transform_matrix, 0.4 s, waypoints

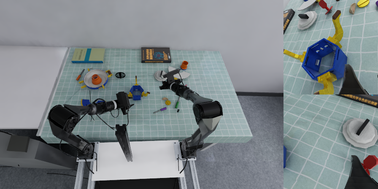R 424 -189 132, 74 24 -62, 38 -92 9, 29. L 279 45 109, 49 -69 -53, -85 -23 -48, 37. Camera -194 -8 968, 52 -2 -85, -1 -100 2
right matrix: 0.552 0.378 0.743 0.424 0.301 -0.922 0.245 -0.189 0.777 0.089 -0.623 0.132; gripper: 0.029
left matrix: -0.207 -0.848 0.488 0.279 -0.684 -0.232 -0.692 0.045 0.700 -0.477 -0.532 0.109; gripper: 0.037

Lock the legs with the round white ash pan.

right matrix: 0.723 0.056 0.688 0.448 0.071 -0.997 0.005 -0.204 0.687 0.045 -0.726 0.127; gripper: 0.030
left matrix: -0.208 -0.848 0.487 0.279 -0.682 -0.231 -0.694 0.045 0.701 -0.477 -0.530 0.109; gripper: 0.038
